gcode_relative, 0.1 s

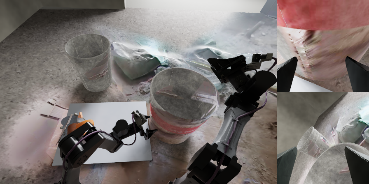R 452 -376 456, 92 35 15, 34 -58 -74, 87. L 332 -142 112, 45 -89 3, -89 -45 1, 87. Camera -45 -58 849, 63 0 -77, 4 -100 3

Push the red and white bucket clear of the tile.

T1 G91 G1 X0.0 Y0.0 Z0.0 A0.0 B0.0 C0.0 S87.0
T2 G91 G1 X1.4 Y-3.2 Z0.3 A-0.1 B-0.2 C-0.1 S87.0
